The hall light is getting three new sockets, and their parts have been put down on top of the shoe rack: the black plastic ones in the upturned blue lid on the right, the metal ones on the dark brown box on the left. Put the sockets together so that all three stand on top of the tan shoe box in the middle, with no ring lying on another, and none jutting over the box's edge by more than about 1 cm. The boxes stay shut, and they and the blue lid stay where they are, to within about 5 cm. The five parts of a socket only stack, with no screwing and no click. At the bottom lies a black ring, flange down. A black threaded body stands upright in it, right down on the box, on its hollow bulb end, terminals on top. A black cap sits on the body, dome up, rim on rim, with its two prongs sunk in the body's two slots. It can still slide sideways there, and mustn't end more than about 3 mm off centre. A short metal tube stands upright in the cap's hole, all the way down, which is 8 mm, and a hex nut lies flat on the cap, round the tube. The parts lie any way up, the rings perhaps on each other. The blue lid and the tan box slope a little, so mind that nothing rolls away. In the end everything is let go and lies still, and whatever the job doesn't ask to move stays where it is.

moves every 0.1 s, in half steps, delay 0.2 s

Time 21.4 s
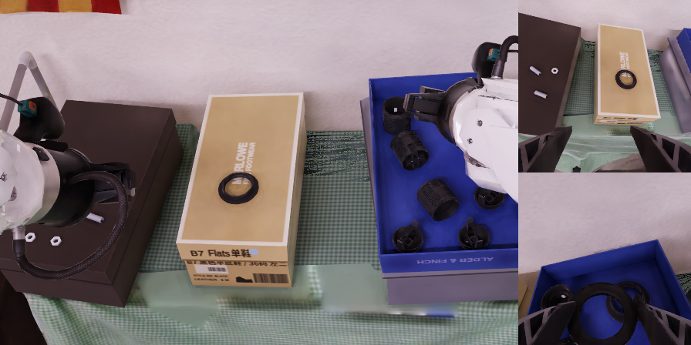C551 R531689427487562577594533489055e581640311 L439663385527579556596479484057e397608275

R481480454504500536490 L556508498517522472500
R481482454504500538490e557530464 L556506500517522472500
R481482454504500538490e553534464 L556508498517522470500
R481480454504500538490 L554510498517522470500
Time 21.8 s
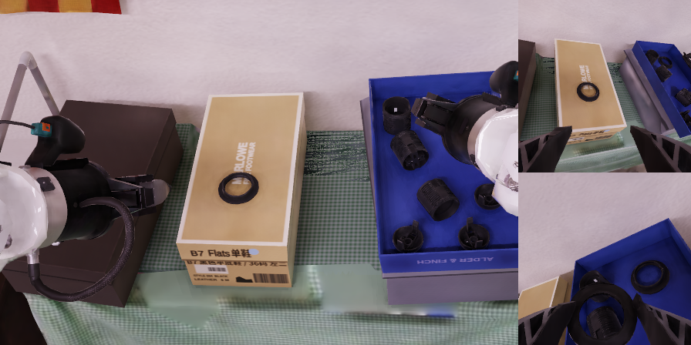C551 R527683418471554579582557491055e592642304 L450664385549563560587465465057e389619274

R481480454504498536490 L554512498515522472500
R483480453504500536490 L552512499515522472500
R485482453504500536490 L552516499515522474500
R483482453504500536490 L548518499515520474500
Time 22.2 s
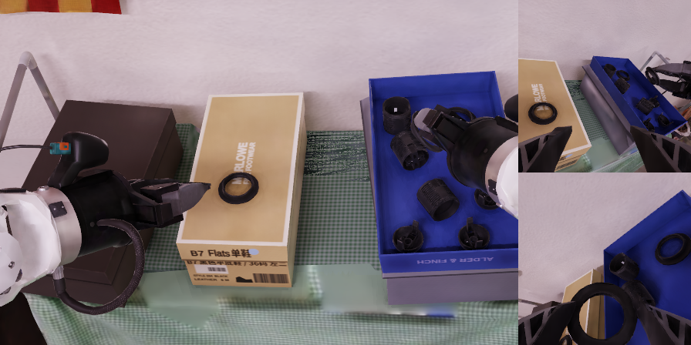C551 R522678409458541581563577493055e601648297 L462664385570543557571455446057e385629277

R483482455502500536490 L548518499515520474500
R481482454504500536490 L548520501514520476500
R483480453504500536490 L550522501514522476500
R481484452502500536490e517544468 L552522501514522476500
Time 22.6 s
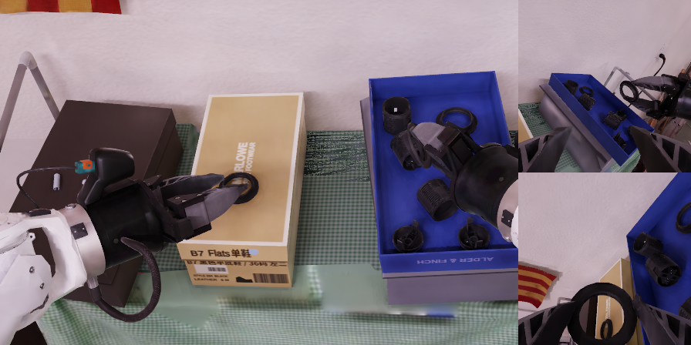C551 R518672400449526582540592496055e607654290 L472665385585520549552452429057e387632284

R483482455504500536490e515548470 L552526501514522478500
R483482453504500536490 L552524499514522478500
R488486461501500530490 L552526501514522476500
R487490467500500524490 L554524500514522476500
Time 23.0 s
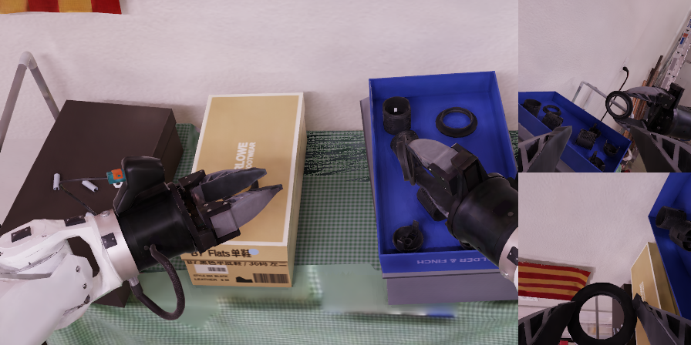C551 R514667390444508582514599499055e610661285 L483665385593497536530455416057e394633297

R494496484501500512490e501530490 L556526500514522478500
R497504494e497528494 L552522501514522478500
R502504500 L534520501509514487500
R502504500 L530518501507510489500
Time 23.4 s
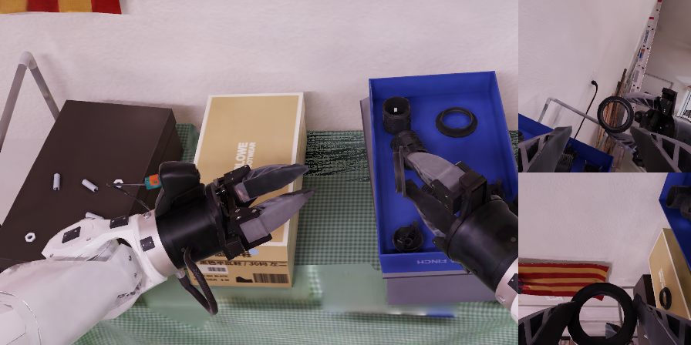C551 R513666386443502582504600501055e611665282 L493667385595476518508463408057e403640311

L528508499509510487500
R500504500 L530510499507512489500
R500504500e496520498 L524508500505510491500
Re496522496 L514506503503504494500e511530509
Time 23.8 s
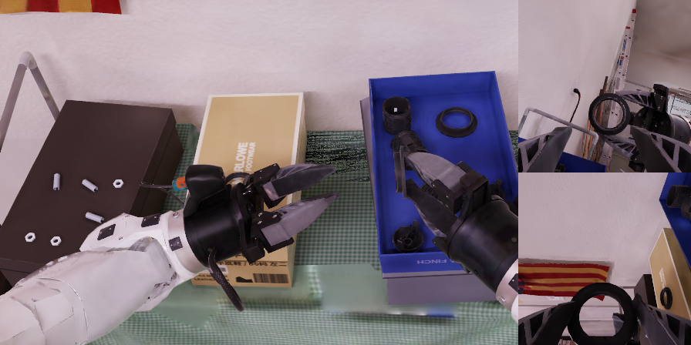C551 R513666386443502582503600500055e610666282 L498669385594468509498468405057e410646318

L512506501503504494500e509532505
L510504503503504492500
L514506501503506494500
L516506498505506493500
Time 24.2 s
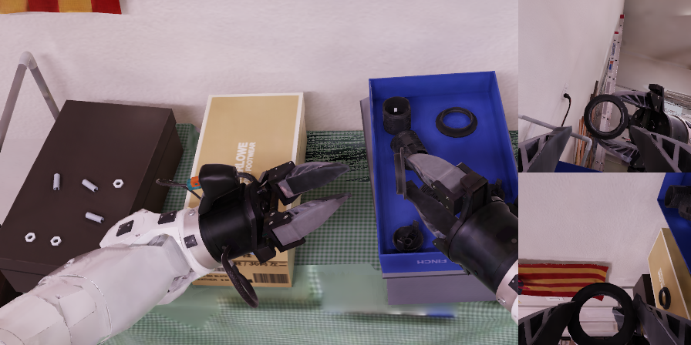C551 R513666386443502582504600500055e610668282 L501669385593463505493471404057e414652321

Re496520496 L514504501503504494500
Re496518498 L508504501
Le498514498
Le496512496
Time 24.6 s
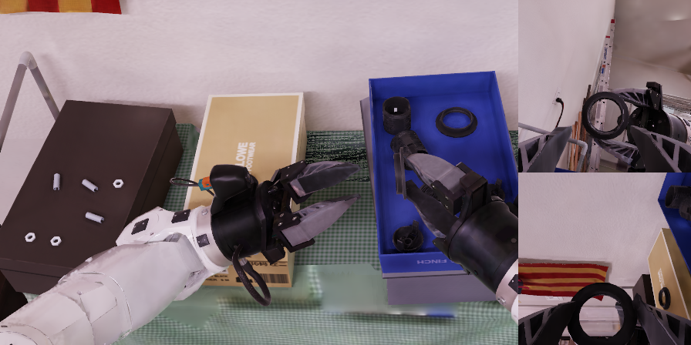C551 R513666386443502582504600500055e610670282 L503670385591459501489474404057e417655322

L496500502
L496502502
hold
hold
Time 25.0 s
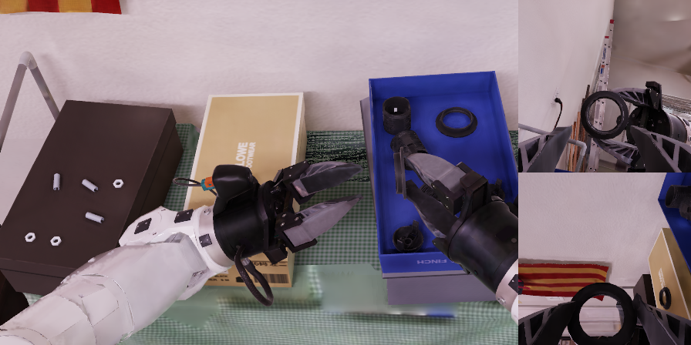C551 R513666386443502582503600500055e610670281 L504669385591459501489474404057e417657322

hold
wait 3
L510496501500500498500
L522494500499498494500
L532490497499498494500
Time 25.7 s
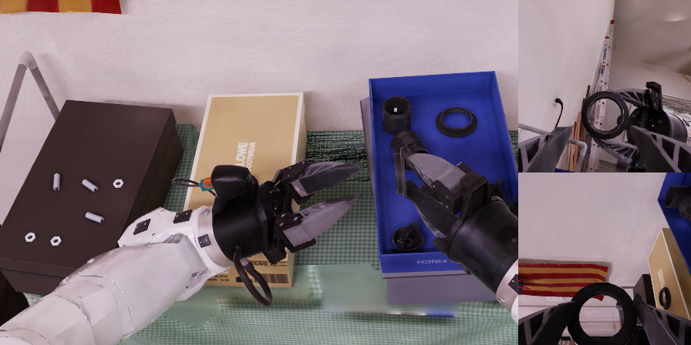C551 R513666386443502582504600500055e610670281 L504670385591459501489474404057e417657322

L532490495499500494500
L526488497e504514502
L522492498e500514500
L514492499
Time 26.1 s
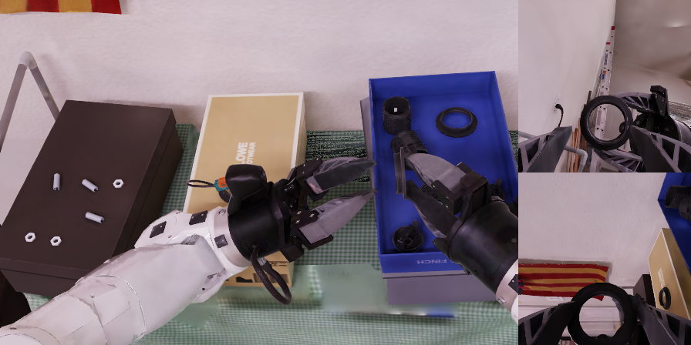C551 R513666386443502582504600500055e610670281 L509668385590456502490475404057e418658323

L512494499
L514494499500500498500
L516492498
L516490498
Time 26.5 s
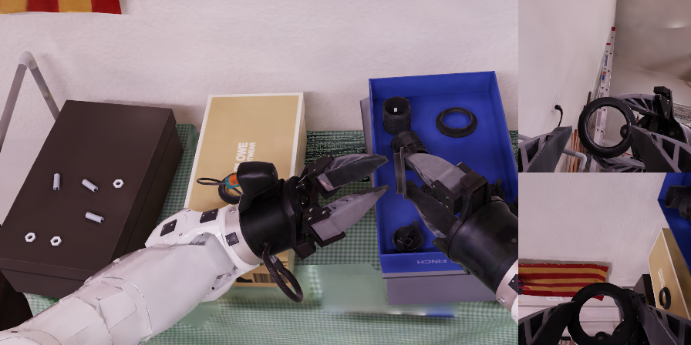C551 R513666386443502582504600500055e610670281 L511667385589455503490474404057e419659323

L510494499500500500475
L506494499502500500475
L502496500502500500487
L502496500502500500490
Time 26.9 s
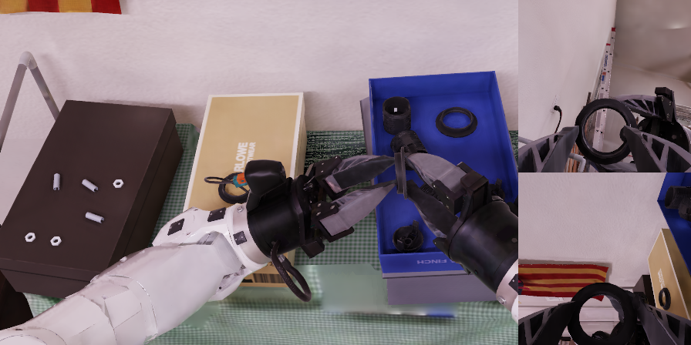C551 R513666386443502582504600500055e610670281 L513666385589455503490474404042e419659323

L502496500500500500490
L502496500500500500490
hold
hold
hold
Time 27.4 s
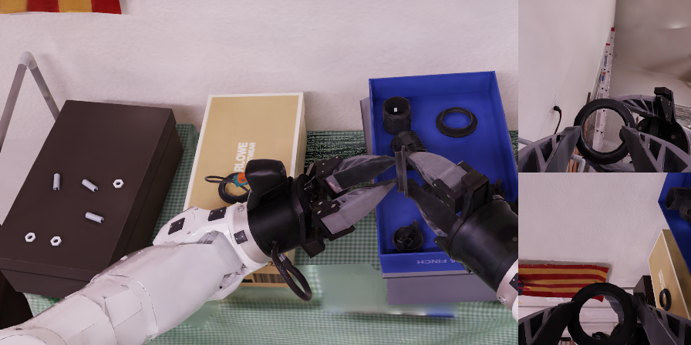C551 R513666386443502582504600500055e610670281 L513666385589455503490474404042e419659323

hold
R498502498498500500517
R498502498498500500517
R502500502500500500511
R504498504
R504498504
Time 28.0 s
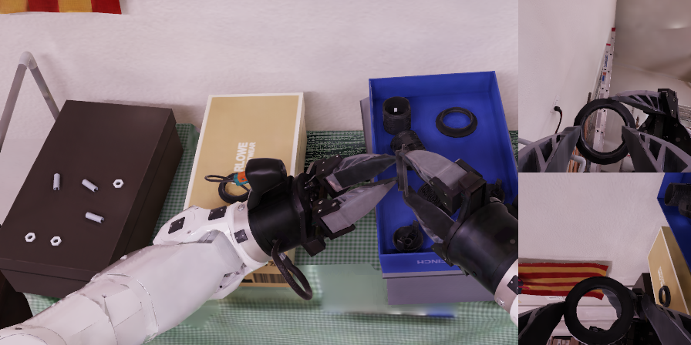C551 R512666386442502582503600500070e610671281 L513666385589455503490474404042e419658323

R504498504
R504500502
R502500502
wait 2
R511498485 L486508501500500502490
R521498470 L472516503500498504490
R528488459 L461526510496494517490
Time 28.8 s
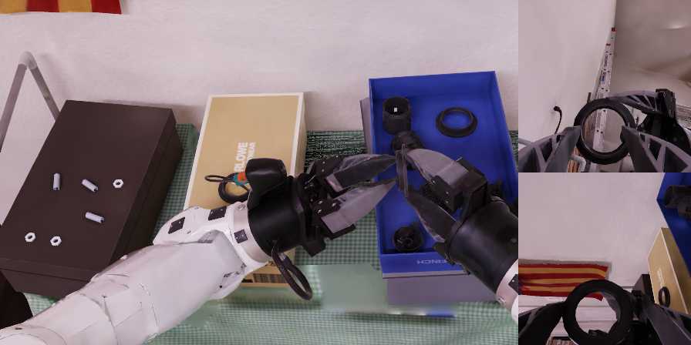C551 R514666385443502582503600500070e611670279 L513666385589455502489474404042e418658323

R528478457 L459532512493492525490
R519464470 L459522516495490531490
R510458483e507500485 L466522518494490535490
R501470492e499510494 L466518518494490535490
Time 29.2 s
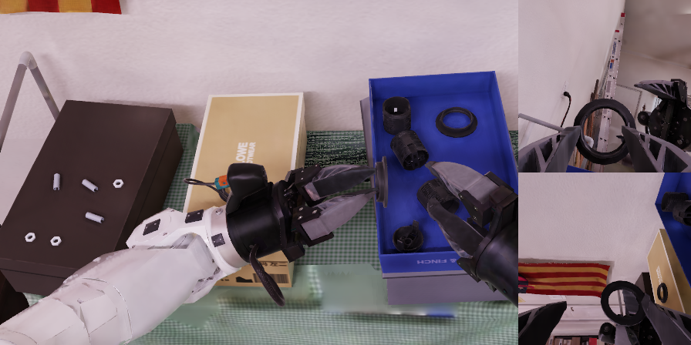C551 R519662378443503582503600499070e614667273 L506672387595470508498469405042e413653320

R500488496 L466520518494490535490
R496502496 L466520518494490535490
L466518518494490535490
L466518518494490535490
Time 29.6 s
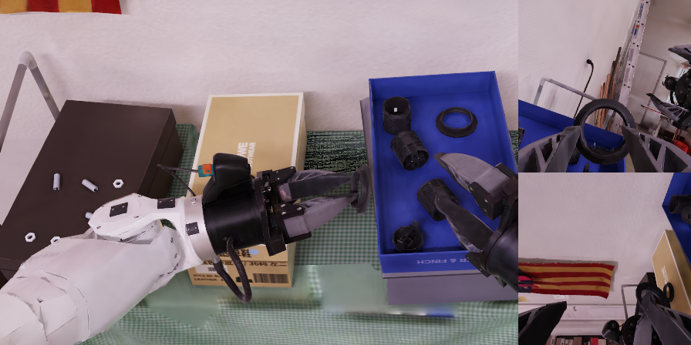C551 R520658377443502582503600500070e615668272 L500678390599497515513465407042e408645316

Re496516500 L466518518494490535490e484470480
Re496520500 L468518517494490535490e488472483
L468516519496490535490
L468518517496490535490
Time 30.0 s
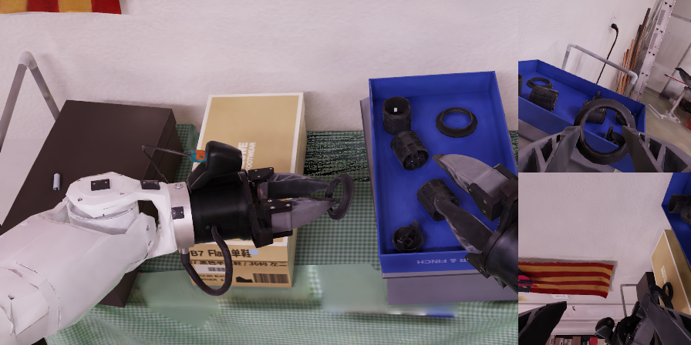C551 R519658377443502582503600500070e615669272 L494684393595524521528464411042e405637312

L469520515494490535490
L471522515494492535490
L472520517494492535490
Re494518499 L470522519494490537490
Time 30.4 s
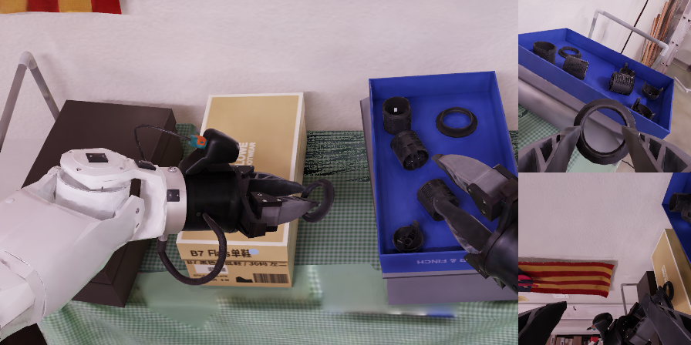C551 R519658377443502582503600500070e614670272 L488689396584549524543469415042e406631311

Re494520499 L470520517494492537490
L472520517494492537490
L470520519496490537490
L472522517494492537490
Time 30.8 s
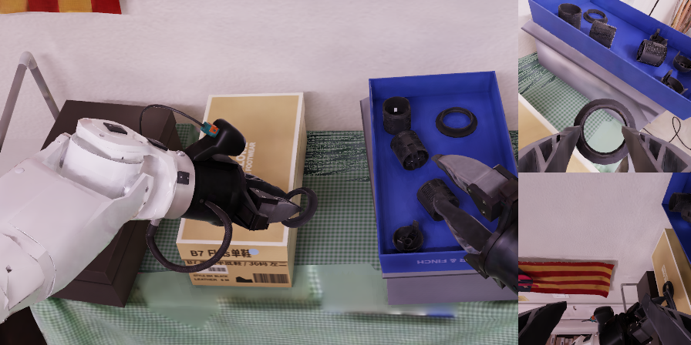C551 R519658377443502582503600500070e614672271 L481695399566570526556477420042e411625312

L470522517494492537490
L472522519494492535490
Re494518501 L475520515495494531490
Re494518499 L483516512498496522490
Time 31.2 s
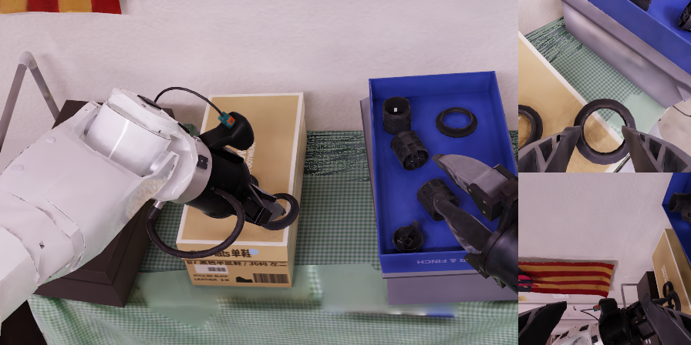C551 R519658377443502582503600500070e614672271 L475700401544586525565488425042e419621315

L489518507497496514490
L488518505497496510490
L490518503499498508490
L490518503499498508490
